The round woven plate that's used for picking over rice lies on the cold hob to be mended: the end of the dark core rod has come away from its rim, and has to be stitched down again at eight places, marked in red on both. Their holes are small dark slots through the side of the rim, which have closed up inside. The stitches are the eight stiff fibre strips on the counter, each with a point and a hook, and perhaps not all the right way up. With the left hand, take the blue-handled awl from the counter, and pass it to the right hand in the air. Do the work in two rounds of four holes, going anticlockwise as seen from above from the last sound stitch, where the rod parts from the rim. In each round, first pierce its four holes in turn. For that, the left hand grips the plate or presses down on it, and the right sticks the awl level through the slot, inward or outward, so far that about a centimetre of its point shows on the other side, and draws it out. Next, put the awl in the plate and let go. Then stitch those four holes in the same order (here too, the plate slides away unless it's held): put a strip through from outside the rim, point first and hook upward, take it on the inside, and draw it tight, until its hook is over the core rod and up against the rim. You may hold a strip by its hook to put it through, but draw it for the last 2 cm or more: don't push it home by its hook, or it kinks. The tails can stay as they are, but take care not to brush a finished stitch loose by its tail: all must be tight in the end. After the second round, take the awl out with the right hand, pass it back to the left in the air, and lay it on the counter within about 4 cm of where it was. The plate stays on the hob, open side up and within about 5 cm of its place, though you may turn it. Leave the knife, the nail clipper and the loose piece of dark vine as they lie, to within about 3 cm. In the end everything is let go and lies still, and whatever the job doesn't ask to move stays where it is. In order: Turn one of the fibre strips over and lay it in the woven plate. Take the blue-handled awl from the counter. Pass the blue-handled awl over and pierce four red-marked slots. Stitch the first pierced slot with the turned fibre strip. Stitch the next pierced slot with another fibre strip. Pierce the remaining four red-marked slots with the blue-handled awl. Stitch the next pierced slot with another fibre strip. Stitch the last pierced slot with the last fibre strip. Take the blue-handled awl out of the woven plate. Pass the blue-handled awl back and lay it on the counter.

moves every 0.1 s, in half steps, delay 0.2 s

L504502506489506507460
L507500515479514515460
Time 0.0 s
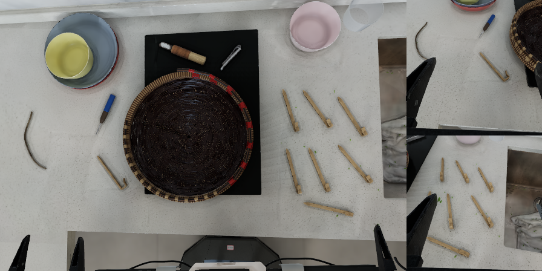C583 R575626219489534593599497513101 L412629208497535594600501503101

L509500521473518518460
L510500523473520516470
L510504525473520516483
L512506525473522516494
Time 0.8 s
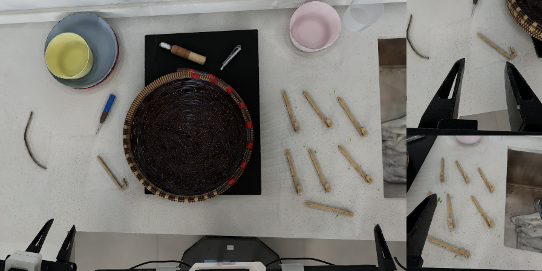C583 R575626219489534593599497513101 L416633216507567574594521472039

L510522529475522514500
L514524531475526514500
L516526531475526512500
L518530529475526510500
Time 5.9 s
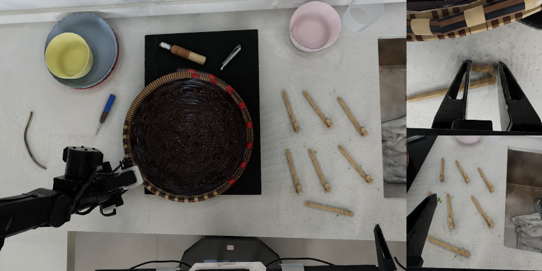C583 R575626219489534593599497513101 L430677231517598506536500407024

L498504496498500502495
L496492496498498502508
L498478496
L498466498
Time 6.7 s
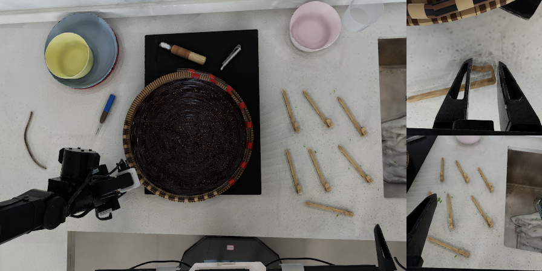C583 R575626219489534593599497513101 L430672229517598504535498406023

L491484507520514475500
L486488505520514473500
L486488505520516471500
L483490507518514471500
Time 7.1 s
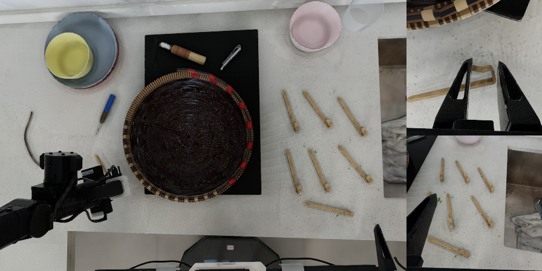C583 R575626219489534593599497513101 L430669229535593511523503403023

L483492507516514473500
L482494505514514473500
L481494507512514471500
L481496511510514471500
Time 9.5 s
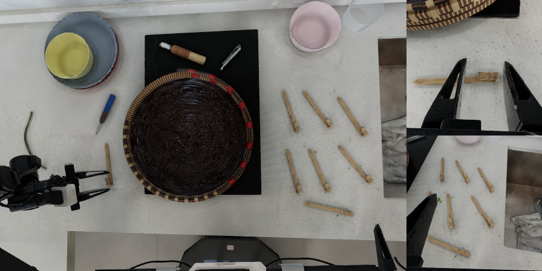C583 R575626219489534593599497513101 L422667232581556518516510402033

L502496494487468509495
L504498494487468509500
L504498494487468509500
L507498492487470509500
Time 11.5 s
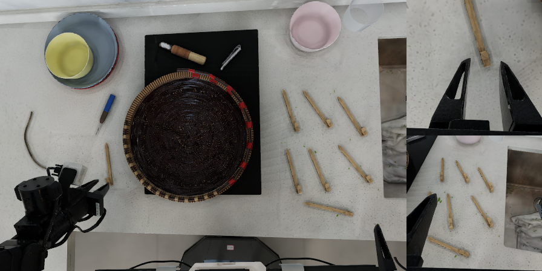C583 R575626219489534593599497513101 L419667231510593536599494489027

L508498501485470507500
L508498501485470507500
L508500501490486503500
L506500500
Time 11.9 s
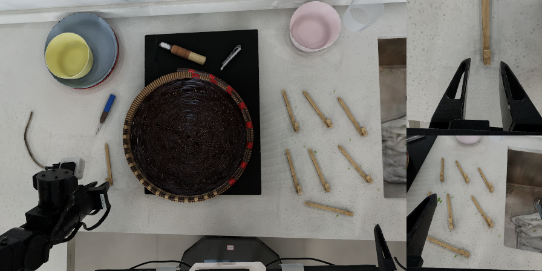C583 R575626219489534593599497513101 L419666230497596527599500514027

hold
hold
hold
hold
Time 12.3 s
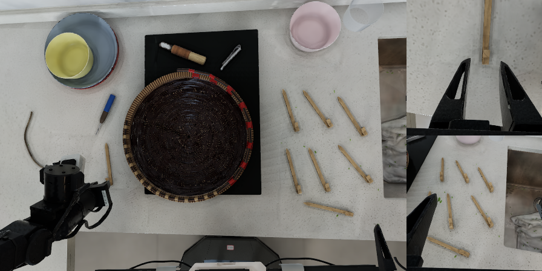C583 R575626219489534593599497513101 L419666231496597525599500515027

L506530496
L509558493
L507560486
L501546484
L500524494
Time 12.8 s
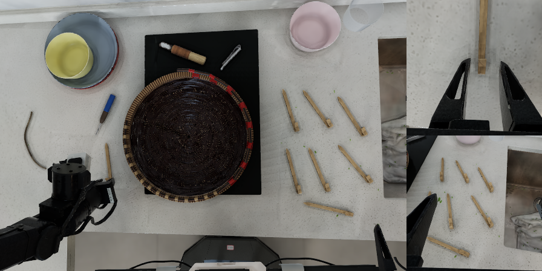C583 R575626219489534593599497513101 L420674230496597525599500514027

L500514494
L500506494498500500473
L500504496500500500473
L498502496500500500486
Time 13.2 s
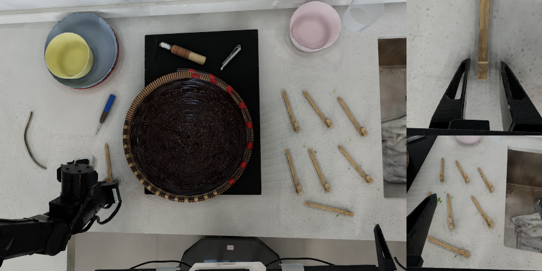C583 R575626219489534593599497513101 L420676230496597525599500514014

L498502496498500500494
L498502496498500500494
L500502498500500500494
L500454496
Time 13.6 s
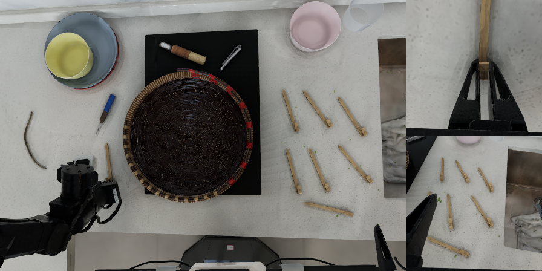C583 R575626219489534593599497513101 L420676230497597526599500514007

L498408496
L517388517506496498494
L532398532508494499494
L556440530504494498494
L570472535504492498494
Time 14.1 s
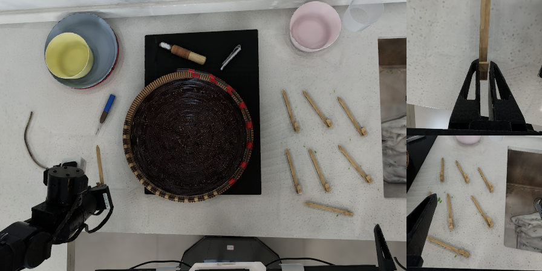C583 R575626219489534593599497513101 L423659230494597523598501518007

L578490533502494498494
L576498529500492500494
L578498531500492498494
L578498531500492498494
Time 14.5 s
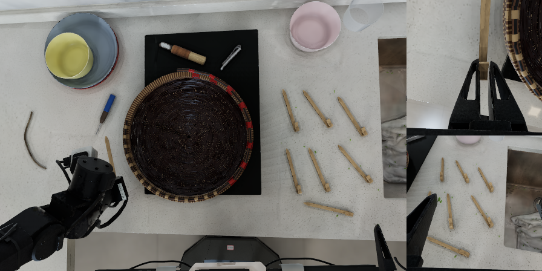C583 R575626219489534593599497513101 L435657236493597524597501526007

L553498522
L553498522500494500494
L560498524500488500494
L578498531502490498494
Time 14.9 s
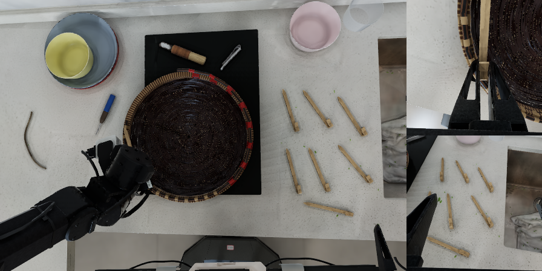C583 R575626219489534593599497513101 L445657240491597523595501532007

L555500522
L555498522500496500494
L560498524500490500494
L578498531502488498494
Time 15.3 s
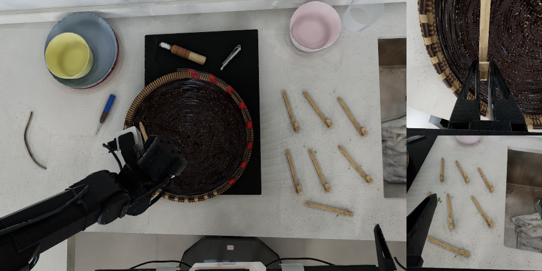C583 R575626219489534593599497513101 L458657245489597522592501539007

L553500522502494500494
L555498522500494500494
L560496524500490500494
L578498533502490498494
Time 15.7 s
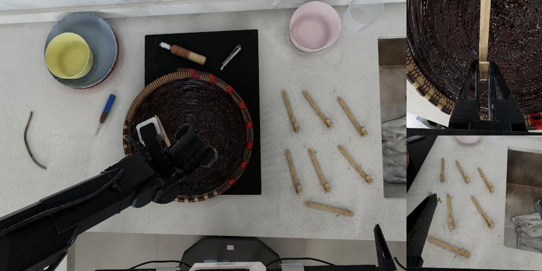C583 R575626219489534593599497513101 L467657248487597521590502544007

L555500520502494498494
L555502522502492498494
L558502524500490500494
L568504529502490498494
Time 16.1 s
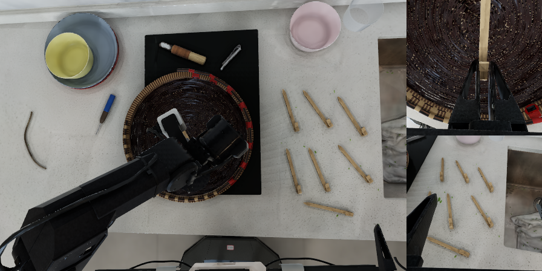C583 R575626219489534593599497513101 L480657254486597521586502551007

L547506517500494498494
L525516510
L512526505
L508528505
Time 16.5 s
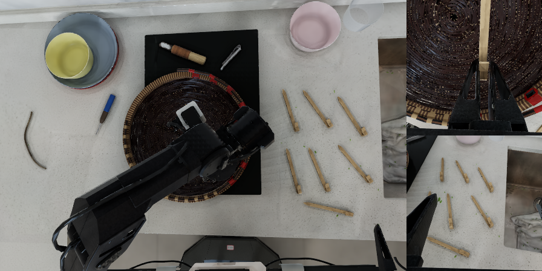C583 R575626219489534593599497513101 L487659256485597520584502554007

L504530500
L502524500
L502518502
L502516502500498500494
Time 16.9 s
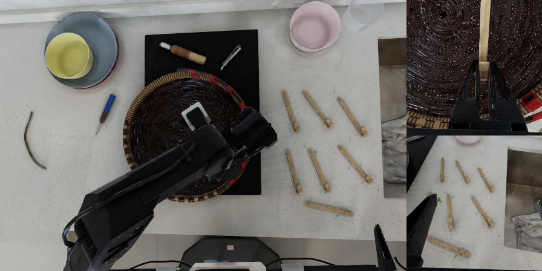C583 R575626219489534593599497513101 L489664256486597521585501553007

L500518502
L500518502
L500514504
L500508504
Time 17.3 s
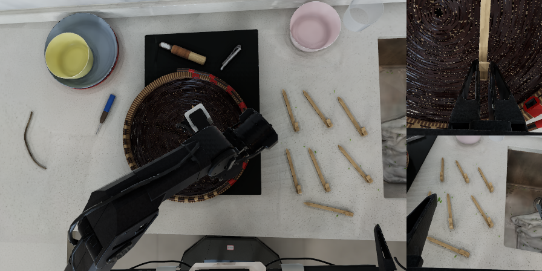C583 R575626219489534593599497513101 L490666256486597521584501553007

L498504504
L498502504
L498500504
L498500504
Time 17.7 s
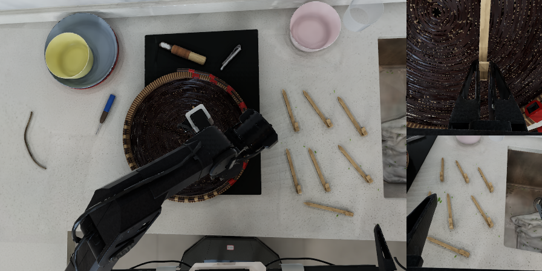C583 R575626219489534593599497513101 L490668256486597521584501554007

L498498504
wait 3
L500522502
L500544506
L496538502
L494524496
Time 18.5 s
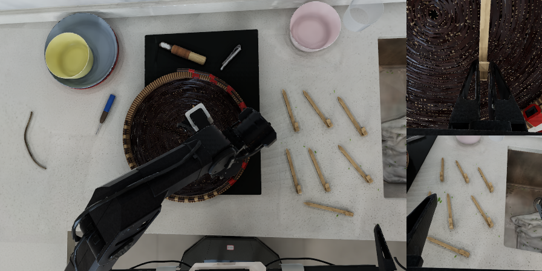C583 R575626219489534593599497513101 L490670258487597522584499554007

L498508496500500502518
L500502498502500500518
L502500498500500500513
hold
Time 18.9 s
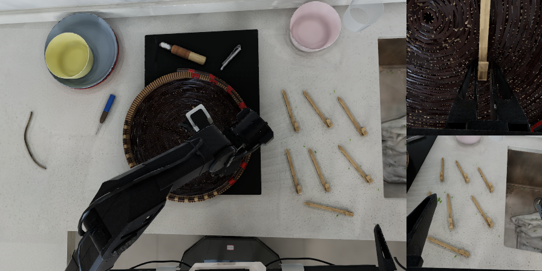C583 R575626219489534593599497513101 L489674257486597521584501555022

hold
hold
hold
L500458498
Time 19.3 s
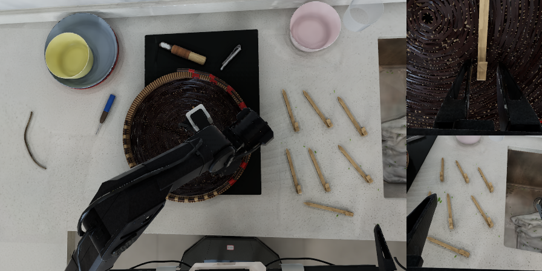C583 R575626219489534593599497513101 L489674257486597521584500555023

L500418500
L471408516502490496515
L444414526502480494515
L424452525500472496508
L416484526498466498500
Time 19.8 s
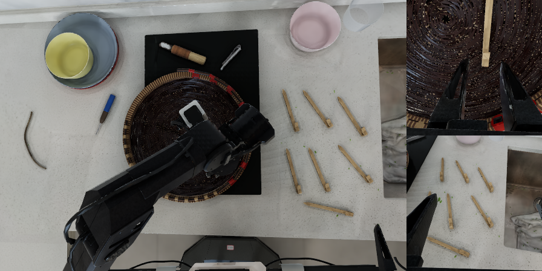C583 R575626219489534593599497513101 L483658259485597520579500561037

L441500516498474498500
L443502514498476498500
L437498518498470496500
L445496518498474496500
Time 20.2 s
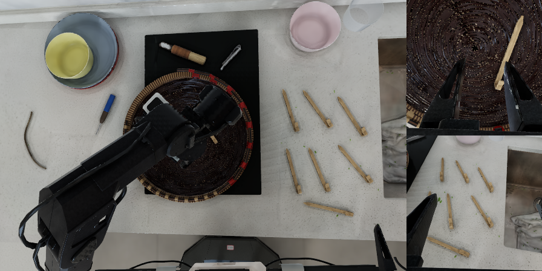C583 R575626219489534593599497513101 L472658262483597515568500573037

L440496520498474496500
L436500520498470496500
L445498516500474498500
L440498520500474498500
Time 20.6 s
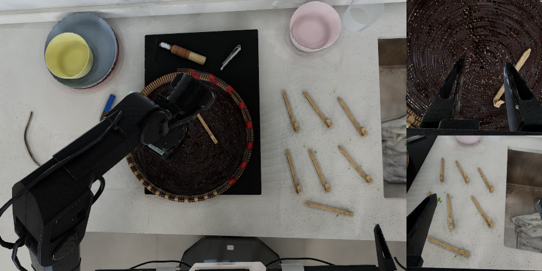C583 R575626219489534593599497513101 L459658266483598510550500586037

L436498520498470496500
L447498516500474496500
L441496518500474498500
L435496518498470496500
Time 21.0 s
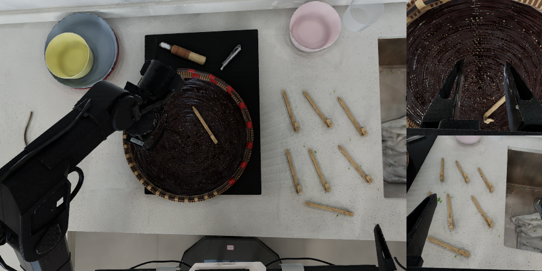C583 R575626219489534593599497513101 L448658269484598506534500594037

L449498517498476496500
L438496520500472498500
L436496522500466496500
L455496517500476496500
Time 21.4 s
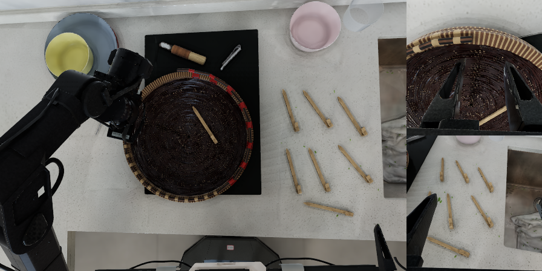C583 R575626219489534593599497513101 L439658272485599502519500598037

L457500515500474498500
L459502511500466496500
L463506511500462494500
L465508510502460496500
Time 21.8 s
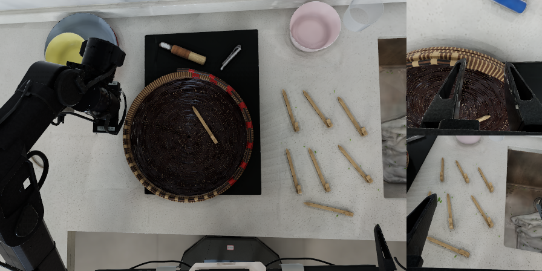C583 R575626219489534593599497513101 L430658275488599500495500600037

L479508507502462496500
L486508505502462496500
L484510505502462496500
L483510507504462494500
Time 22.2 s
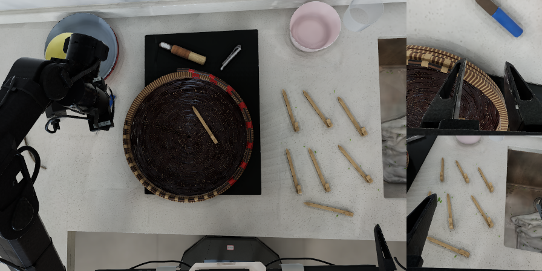C583 R575626219489534593599497513101 L426659275491600498467499594037

L483510507504462494500
L482510505502462496500
L482508505502462496500
L484508505504462494500
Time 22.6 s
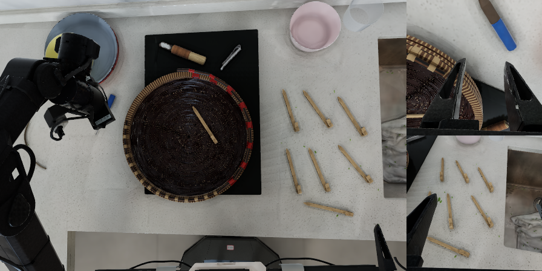C583 R575626219489534593599497513101 L424660277495600499442498582037

L484508505504462494500
L482508503502462496500
L482504505504464496500
L484504505504466496500
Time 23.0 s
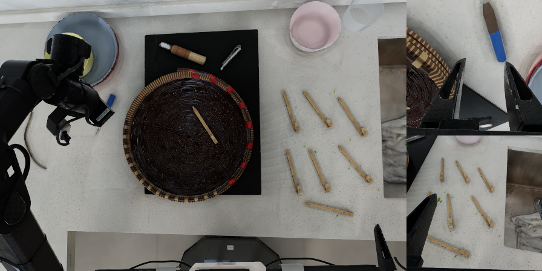C583 R575626219489534593599497513101 L421663277498600499424499566037

L488502503502478496500
L490502503502476496500
L488504505504468496500
L488504503502478498500
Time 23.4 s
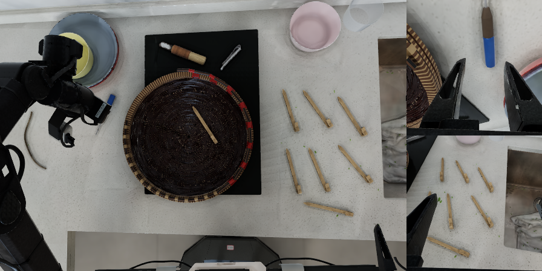C583 R575626219489534593599497513101 L419664278501600501411500546037

L492500501502492500500
hold
hold
hold
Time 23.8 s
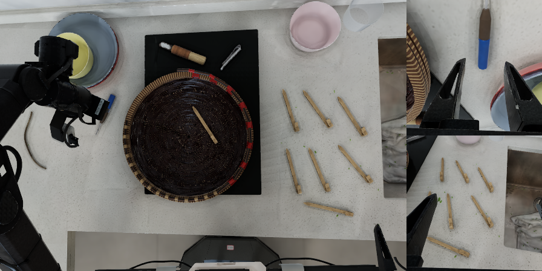C583 R575626219489534593599497513101 L418664278501600502409500541037

hold
hold
hold
hold
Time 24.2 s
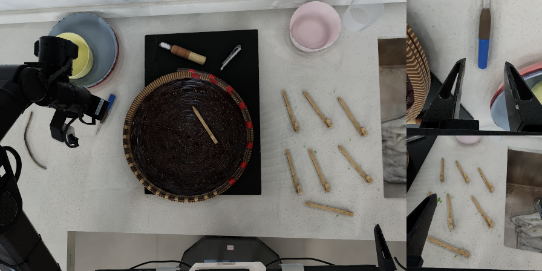C583 R575626219489534593599497513101 L418664279501600502409500541037

hold
L505526514
L512550529
L514558531
L513556519
L509548517
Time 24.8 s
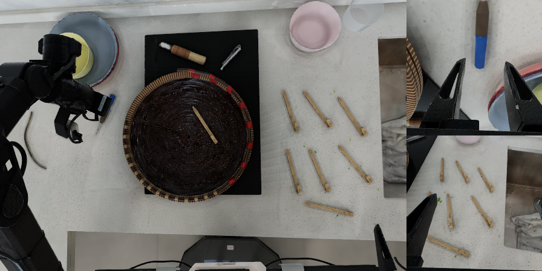C583 R575626219489534593599497513101 L418670282501600502408500539037

L507532511
L506520504
L504510500
L504508500
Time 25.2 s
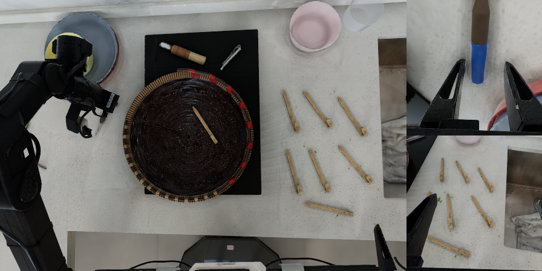C583 R575626219489534593599497513101 L419677284501600503408500539037

L504506498498500500462
L504506498498500500462
L504506498498502500477
L504506498498502500486
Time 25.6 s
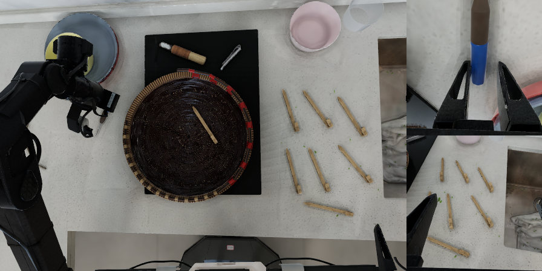C583 R575626219489534593599497513101 L419677285501600503408500539015

L504506498498500500486
L504504498500500500486
R490490505496494504460 L506474496
R479478513493490510460 L508444495500504500490
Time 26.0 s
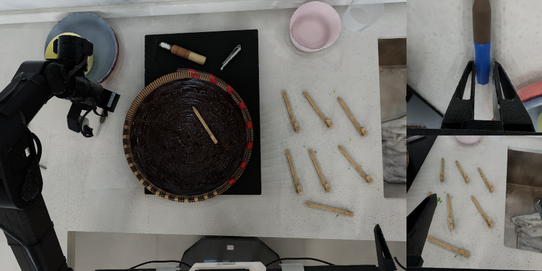C583 R575626219489534593599497513101 L419677285501600503408500539014

R475472516491486511460 L510422497
R470470522487484511474 L516414503512514507490
R462466525485480515486 L522422500515528511490
R460466531481482515495 L531432490515534513490
